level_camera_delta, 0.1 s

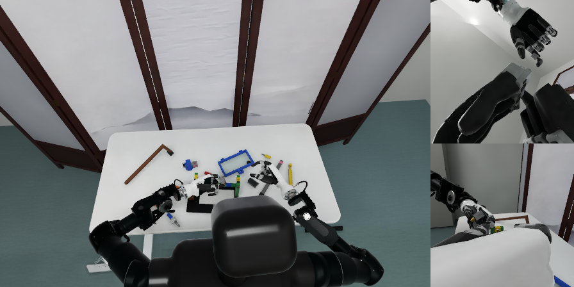R 141 912 503, -98 2 20, 20 -3 98, 33, tips -18 136 187, -13 183 189, -25 143 149, -46 148 144, -68 151 138. L 31 947 461, 84 -53 -10, 37 43 82, 13, tips 44 122 189, 46 178 194, 49 130 148, 69 134 140, 89 138 129. Camera 1182, -1 82 57, 100 1 0

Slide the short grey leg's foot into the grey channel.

R499519486471498517499t500500500i500500500 L500500500500500500487t500500500i500500500
